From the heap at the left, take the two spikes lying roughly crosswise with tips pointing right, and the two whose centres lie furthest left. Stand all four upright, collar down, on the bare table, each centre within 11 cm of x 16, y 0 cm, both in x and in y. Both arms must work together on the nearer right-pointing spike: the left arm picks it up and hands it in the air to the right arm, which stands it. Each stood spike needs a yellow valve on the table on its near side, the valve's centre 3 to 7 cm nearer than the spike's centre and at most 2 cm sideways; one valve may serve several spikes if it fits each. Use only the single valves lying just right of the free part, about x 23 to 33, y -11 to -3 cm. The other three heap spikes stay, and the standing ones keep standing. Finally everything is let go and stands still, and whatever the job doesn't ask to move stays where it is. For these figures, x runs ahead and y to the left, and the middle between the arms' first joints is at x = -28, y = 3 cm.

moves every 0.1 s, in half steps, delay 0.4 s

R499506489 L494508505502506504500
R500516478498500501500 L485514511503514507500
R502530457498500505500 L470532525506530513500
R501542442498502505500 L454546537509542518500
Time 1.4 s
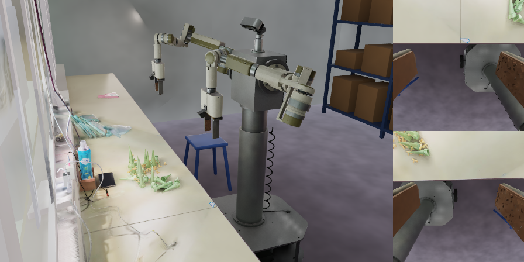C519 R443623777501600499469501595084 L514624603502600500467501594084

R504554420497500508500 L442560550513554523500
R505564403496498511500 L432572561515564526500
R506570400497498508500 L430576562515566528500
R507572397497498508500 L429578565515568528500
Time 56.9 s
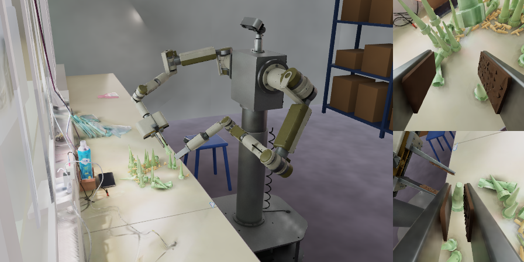C519 R459670683554564445417535457012 L474683676424565494522534592044

R530558499499480527490 L494498465492528451500
R543576497495474536490 L495498461504534452500
R550588498494468543490 L498496463515538453500
R543580502493476532490 L498496459527536463500
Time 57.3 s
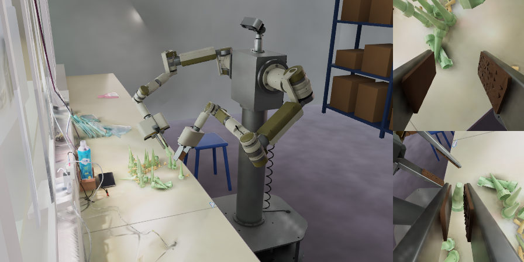C519 R460673683553567447416530454012 L475684671453588491552536578044

R531568501492482521490 L497498466536536474500
R516548501498492510490 L497500461541534485500
R504530500 L497500466546532494500
R500516500 L499504465548528504500
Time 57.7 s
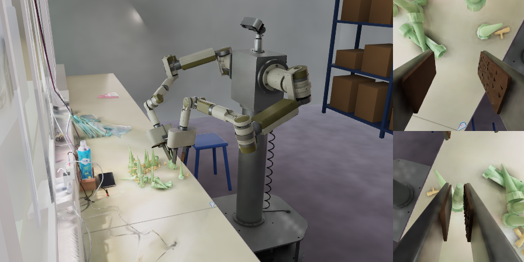C519 R469689682542578454422505438012 L475684664487599506581507558044

R500504500 L502506471550524512500
L502504471546520518500
L500502471546516522500
L500504476536512520500
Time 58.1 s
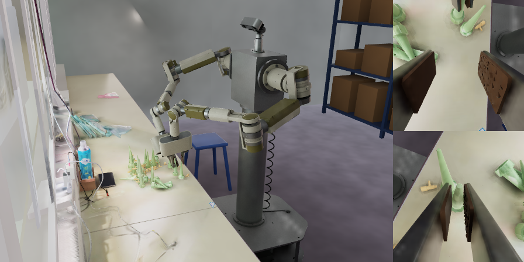C519 R472699682539580455425499433012 L475684658502592540594485530044

L500504480529508515500
L501502488520506510500
L500502491512502507500
L500500496506500504500
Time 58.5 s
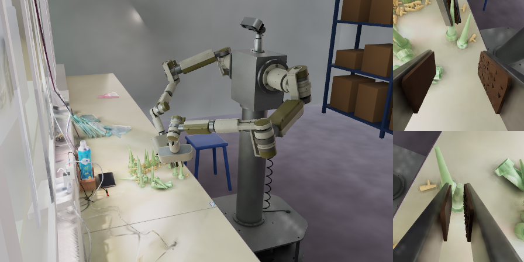C519 R471699682539580455425499433012 L475683653499572569599493509044

hold
hold
hold
R501504502503500501490
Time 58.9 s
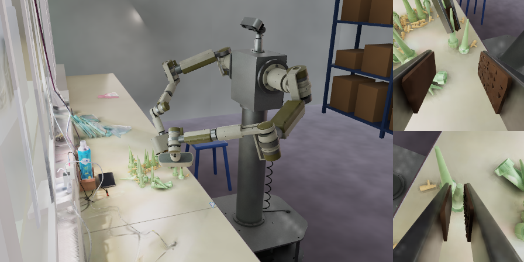C519 R471699682539580455425499433012 L474683651496562579600500505044

R501506502505500502490
R503508501507500501490
R504510500
R503508496
R501506497
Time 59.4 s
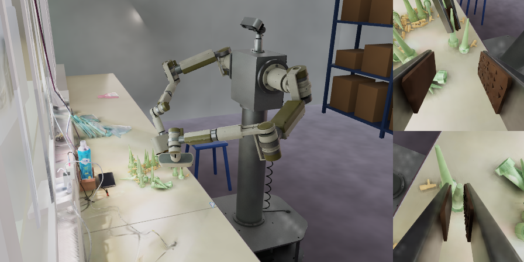C519 R471699683539581456426499433012 L474684651496561579600500505044

hold
hold
hold
hold
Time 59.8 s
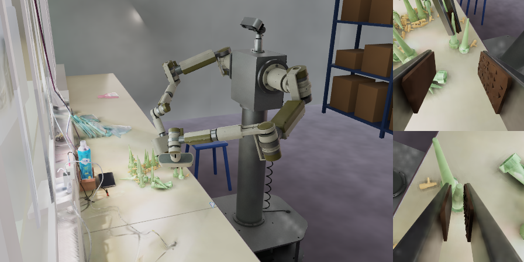C519 R472701682538582458426501433012 L474684651496561579600500505044

R500500500501500502515
R500500500501500502515
R502500499500500500505
hold
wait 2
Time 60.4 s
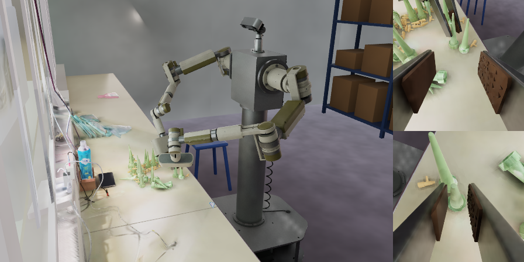C519 R471701683538583458425500433023 L474684651496561579600500505044

R495490504
R494482510
R486468518
R479454521
R475446523
R474442525
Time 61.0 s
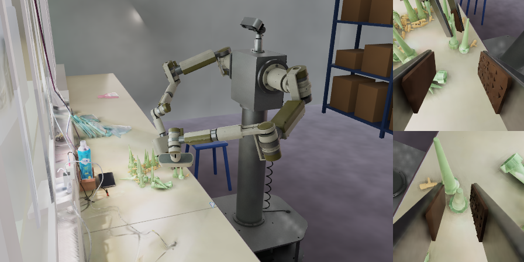C519 R472701683538582458426501433026 L474684651496561579600500505044

R480458518
R487474510
R495488504
hold
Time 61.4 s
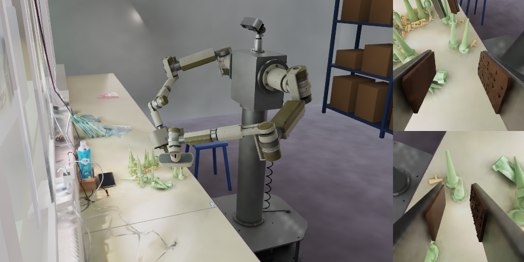C519 R468691688538582458426501433026 L474684651496561579600500505044

hold
hold
hold
hold
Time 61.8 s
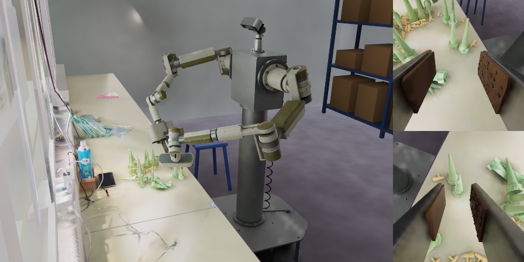C519 R466686690538583458426501433026 L474684651496561579600500505044

hold
hold
hold
hold
